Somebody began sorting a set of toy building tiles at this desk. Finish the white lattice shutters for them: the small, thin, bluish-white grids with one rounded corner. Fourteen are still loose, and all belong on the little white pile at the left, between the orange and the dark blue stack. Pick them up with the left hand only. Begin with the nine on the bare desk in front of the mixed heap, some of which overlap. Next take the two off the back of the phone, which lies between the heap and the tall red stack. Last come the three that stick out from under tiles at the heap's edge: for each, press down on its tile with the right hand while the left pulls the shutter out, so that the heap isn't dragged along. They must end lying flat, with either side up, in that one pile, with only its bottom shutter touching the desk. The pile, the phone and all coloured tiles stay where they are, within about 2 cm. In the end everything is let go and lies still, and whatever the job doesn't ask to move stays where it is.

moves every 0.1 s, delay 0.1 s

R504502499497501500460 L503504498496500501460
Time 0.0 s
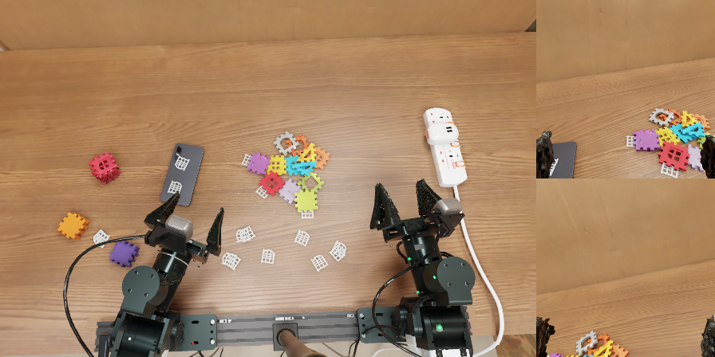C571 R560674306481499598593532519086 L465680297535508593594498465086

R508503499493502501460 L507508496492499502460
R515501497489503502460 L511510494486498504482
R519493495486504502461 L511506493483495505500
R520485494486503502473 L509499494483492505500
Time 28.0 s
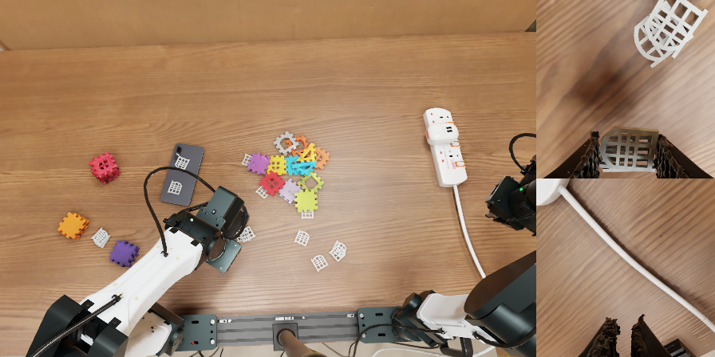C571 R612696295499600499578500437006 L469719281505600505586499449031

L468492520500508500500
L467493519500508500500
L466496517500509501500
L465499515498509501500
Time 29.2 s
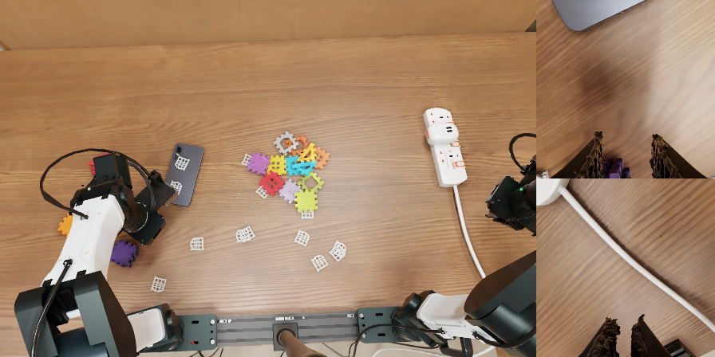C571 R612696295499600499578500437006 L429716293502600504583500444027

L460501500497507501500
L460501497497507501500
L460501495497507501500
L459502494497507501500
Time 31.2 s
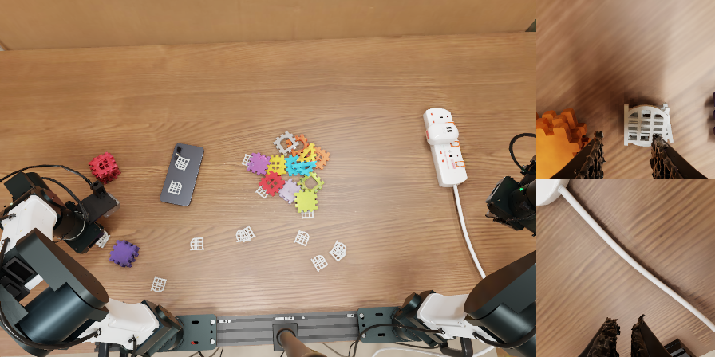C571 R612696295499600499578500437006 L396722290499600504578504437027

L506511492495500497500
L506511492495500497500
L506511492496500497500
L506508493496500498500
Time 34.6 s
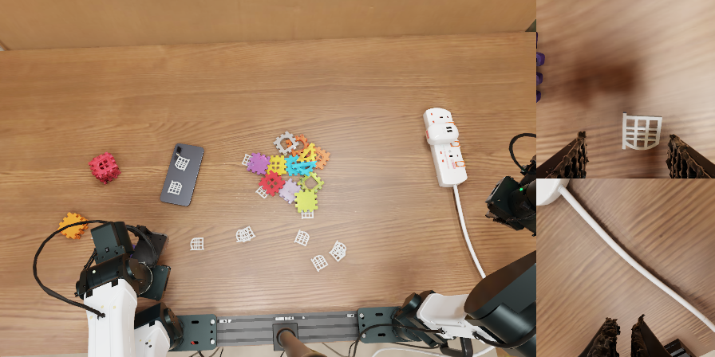C571 R612696295499600499578500437006 L434721264498600508598503482046

L501504504504498501500
L500506505503498501500
L500504505503498501500
L500501504
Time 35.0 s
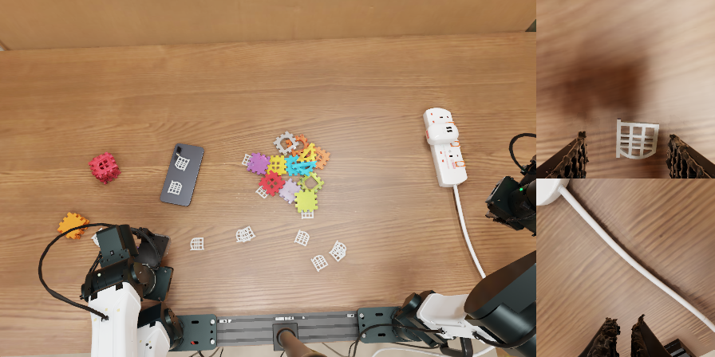C571 R612696295499600499578500437006 L435723264497600509599504484046

L499499504
L499499505
L499499505
L499498505
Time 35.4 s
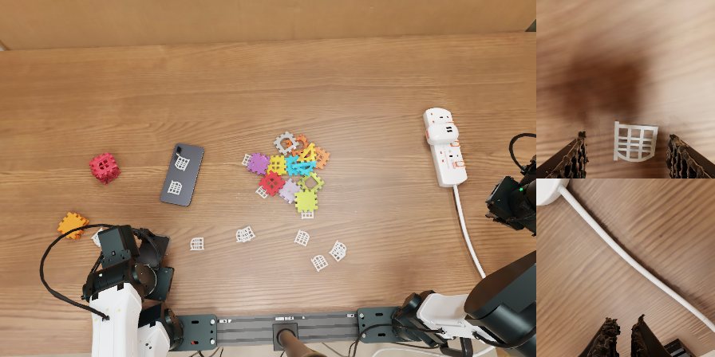C571 R612696295499600499578500437006 L435724264497600510599504485046

L499499503
L499499502
hold
hold
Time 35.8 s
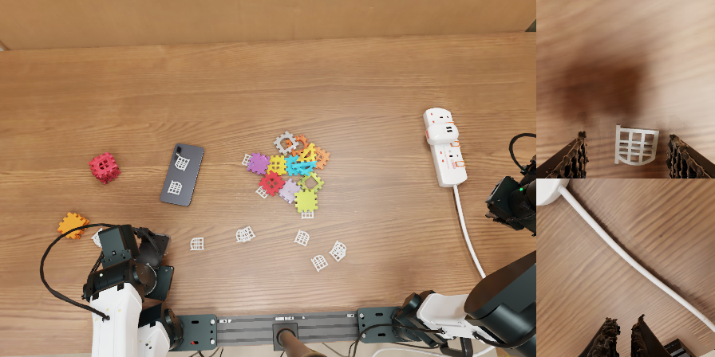C571 R612696295499600499578500437006 L435724265497599511599504485046

hold
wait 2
L500503498498502499500
L501506496496503499500
L501508494494504498500
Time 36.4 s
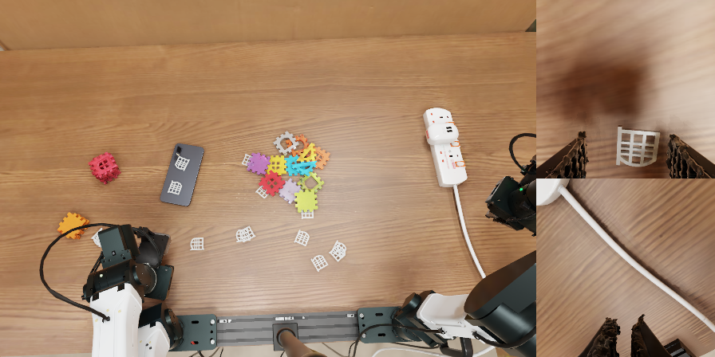C571 R612696295499600499578500437006 L435724265497599511599505485046

L502510492493505498500
L502509492493504498500
L502508492494503498500
L502507493495502498500
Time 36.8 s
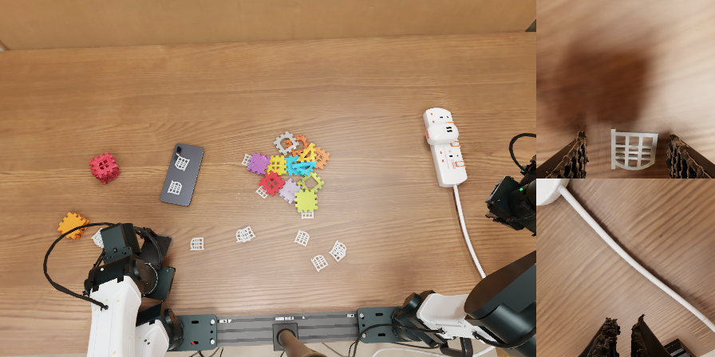C571 R612696295499600499578500437006 L435726264499600505598502482046

L501505494496502499500
L500503496
L500501498
L500501498
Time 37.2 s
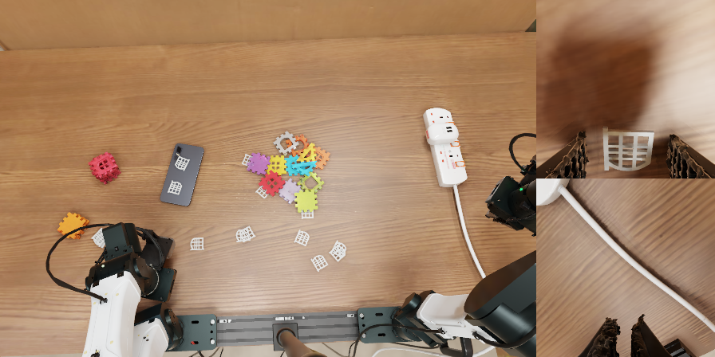C571 R612696295499600499578500437006 L436727263501600502598500482046

L500501498
L500501498
hold
hold
L500501499500501500477
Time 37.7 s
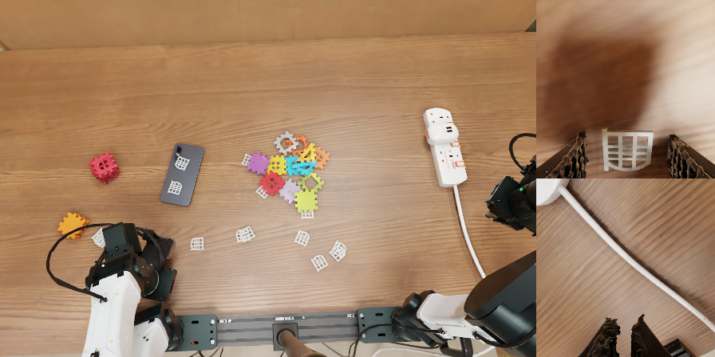C571 R612696295499600499578500437006 L436728262501600502598500481046

L500500499500501500477
L499501499500500500489
L499501498
hold
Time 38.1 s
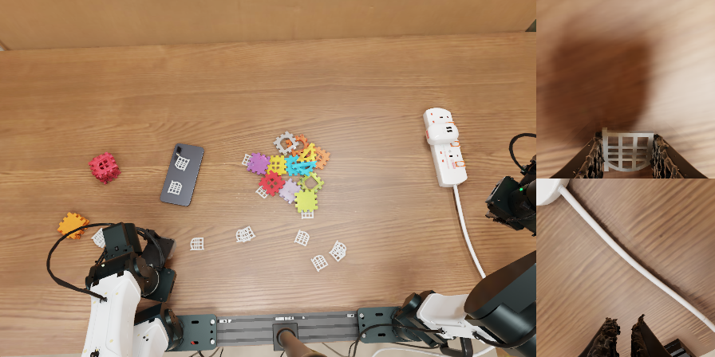C571 R612696295499600499578500437006 L436728262501600501598499480027

hold
L499501499499499501506
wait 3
L498499502502500501500
L497497504504500502500
L497495506505499503500
L497494508506500503500
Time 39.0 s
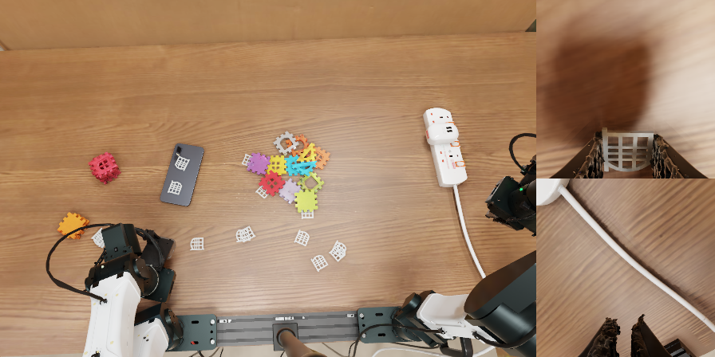C571 R612696295499600499578500437006 L436727263501600503598500480027

L496484509505500502500
L495475509504501500500
L486467517503503500500
L477461530506507501500
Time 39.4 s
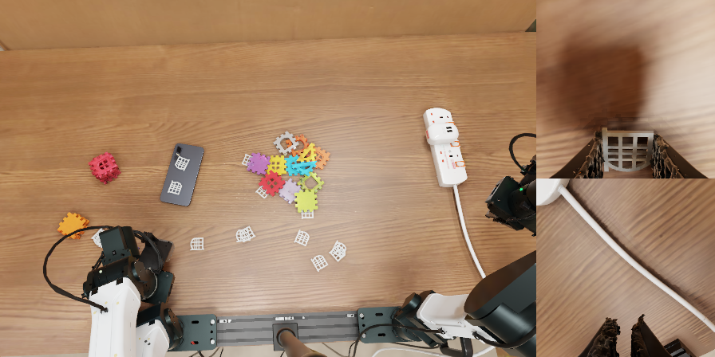C571 R612696295499600499578500437006 L435725261499600502598501480027

L470465534505511501500
L469472532502515500500
L468480532501518499500
L466484534502521499500
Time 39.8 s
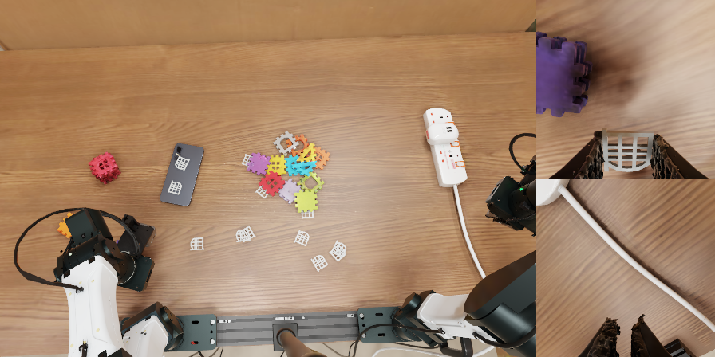C571 R612696295499600499578500437006 L425717269499600502597501474027

L464487536503522499500
L463489538503522500500
L463490538503522500500
L463490537503521500500
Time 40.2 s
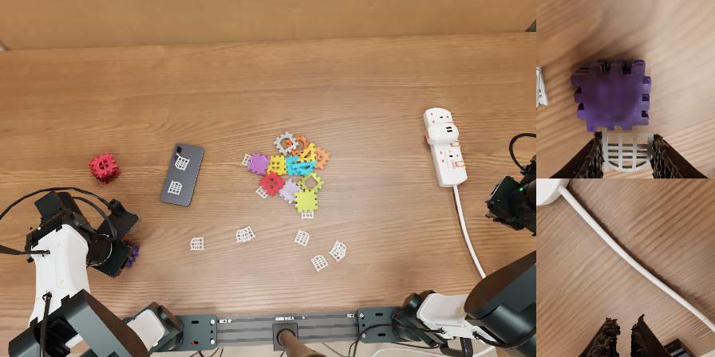C571 R612696295499600499578500437006 L414716276502600498590498456027

L464495535503518501500
L468498532504515501500
L474500526503512501500
L480502521503508501500
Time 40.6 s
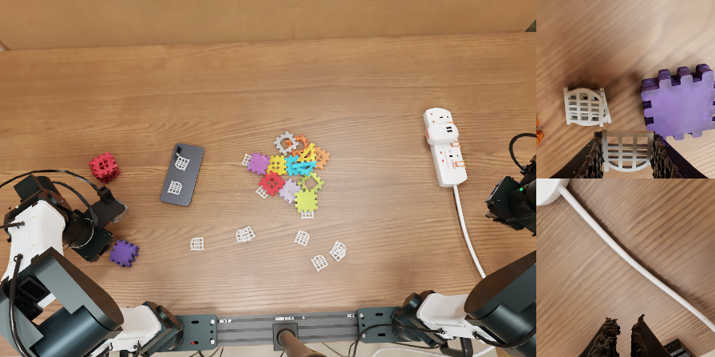C571 R612696295499600499578500437006 L404717283503600497582496442027

L485504518504505502500
L488505515504503501500
L490502513503502501500
L493503511503501500500
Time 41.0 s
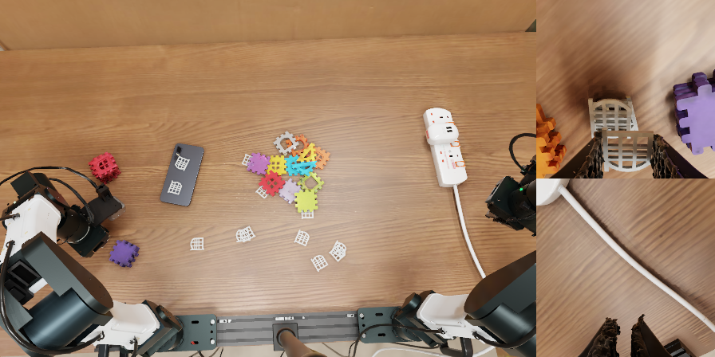C571 R612696295499600499578500437006 L400721286502600497578497438027

L494502511503501501500
L495503510503501500500
L497503507
L499504506
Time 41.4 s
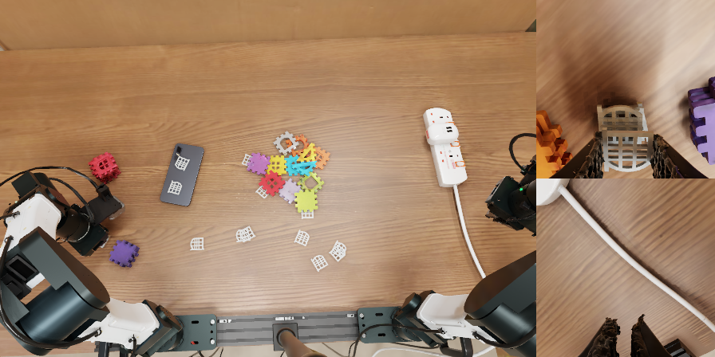C571 R612696295499600499578500437006 L399722287500600498578499437027

L499505506
L501504504
L502503503
L502501503
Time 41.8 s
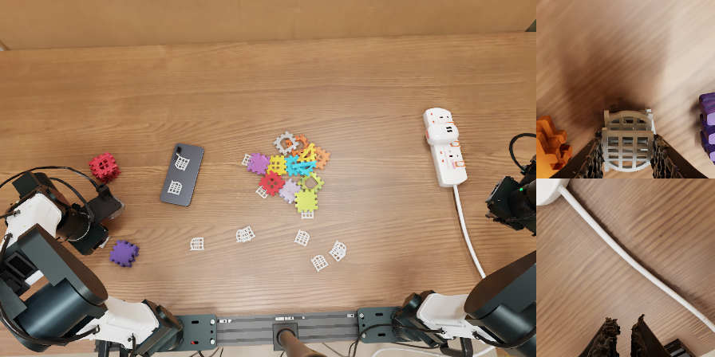C571 R612696295499600499578500437006 L398724288500600499578500437027

L502501503
L501500503
L502501503
L501500503
L501500503
L501499504
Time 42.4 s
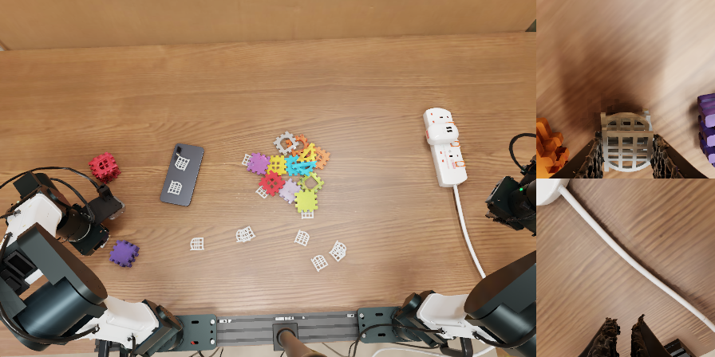C571 R612696295499600499578500437006 L399724288500600499577499437027

L500499503
L500499503
L499498503
L499498502
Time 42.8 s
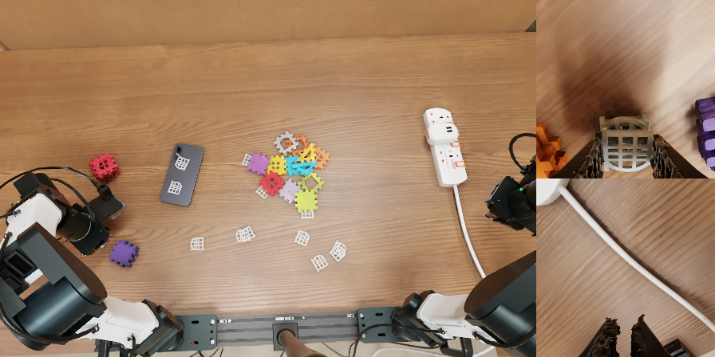C571 R612696295499600499578500437006 L399724288502600499577498437027

L498499502
L498499502500500501520
L498498502500500501520
L498498502501500501511
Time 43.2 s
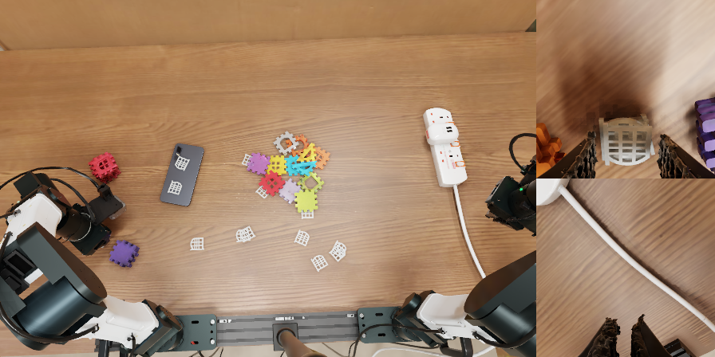C571 R612696295499600499578500437006 L399724288502600499577498437041

L498498502
L498498502
L498498502
L497493503502500502500
L496489505504500503500
L495485506505500505500
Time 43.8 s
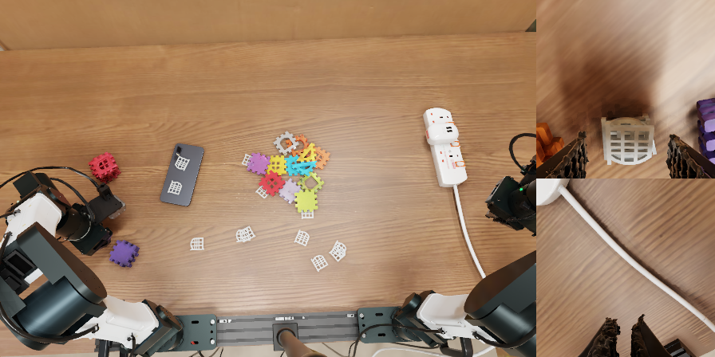C571 R612696295499600499578500437006 L399724289502600500577499437046

L494480507506500506500
L503478505505502505500
L513478503504504503500
L526483499502507502500
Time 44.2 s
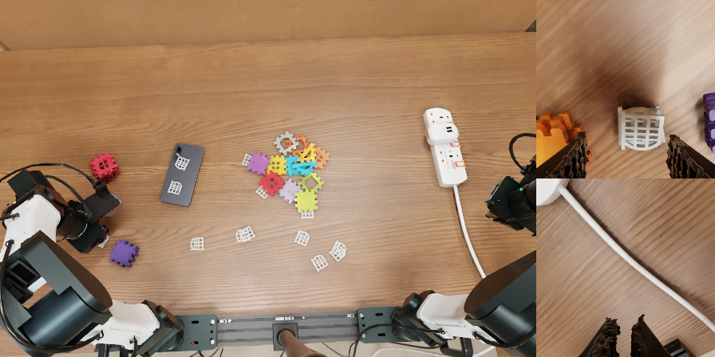C571 R612696295499600499578500437006 L398720290497600505577505437046

L537489497501511501500
L545498492499514499500
L547503488498515498500
L547504488498516498500
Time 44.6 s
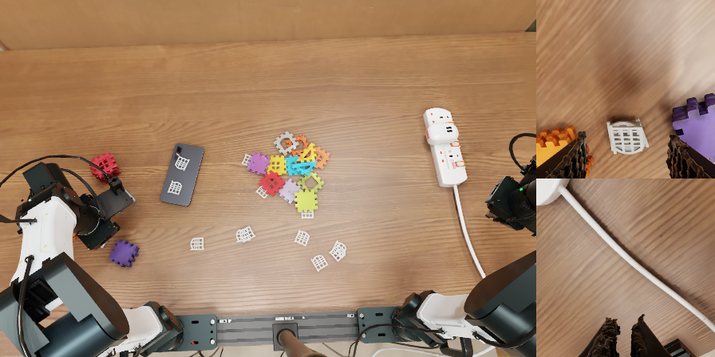C571 R612696295499600499578500437006 L407715292495599509569510428046

L547504488498517499500
L546504488498518499500
L546504487498518499500
L545504486498519499500
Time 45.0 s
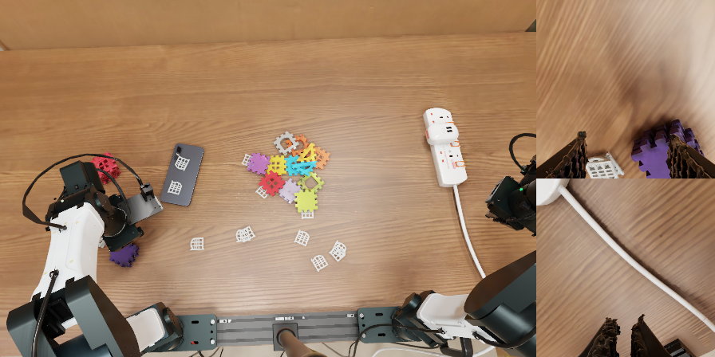C571 R612696295499600499578500437006 L421715292497599510554510416046

L544505486498519499500
L543506485497518499500
L543506485497518499500
L542508484497516499500
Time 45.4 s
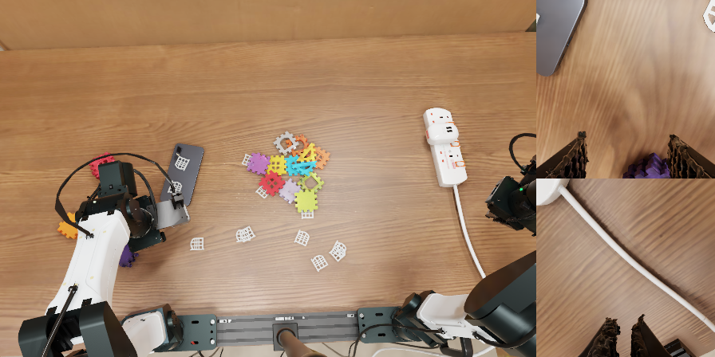C571 R612696295499600499578500437006 L434714292499599511534511407046

L540509484497514499500
L526509485497508499500
L522510486498506499500
L522511487498505500500
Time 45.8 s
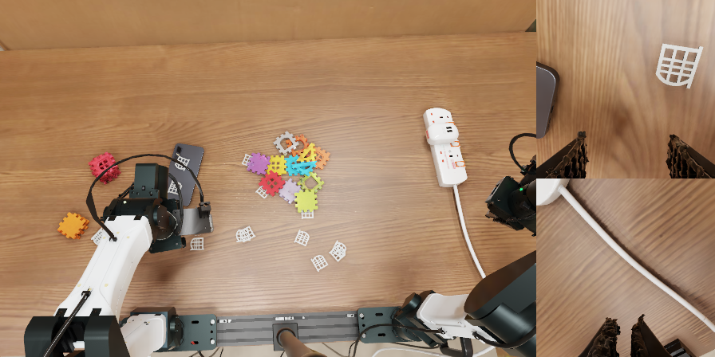C571 R612696295499600499578500437006 L445715291501599510518510402046

L523512487498505500500
L515511488498502500500
L510513487497501500500
L508515487497501500500
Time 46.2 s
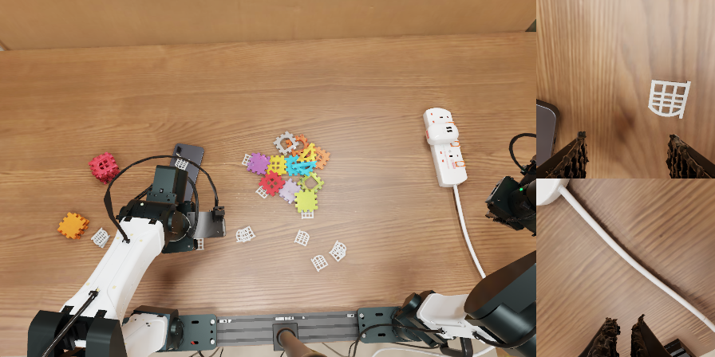C571 R612696295499600499578500437006 L452717291503599512511511401046

L508516486496501501500
L507516485495501501500
L506515486496500501500
L503516486496500501500
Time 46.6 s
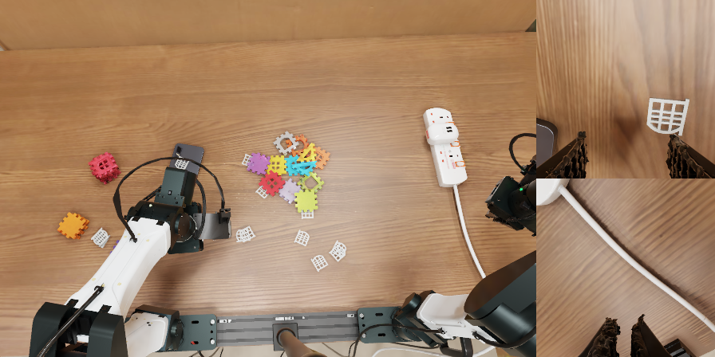C571 R612696295499600499578500437006 L455719292504599512509512401046

L501517486496500501500
L500516485495499502500
L500513485496499501500
L499510486496499501500
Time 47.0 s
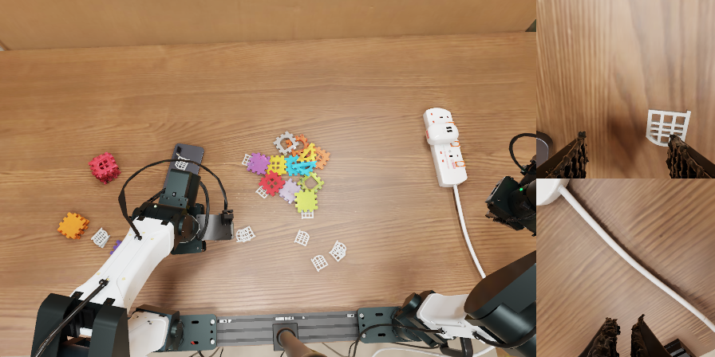C571 R612696295499600499578500437006 L456721291504599512509512401046

L498509486496499502500
L498508487496500501500
L498508487496500501500
L498507490497500501500
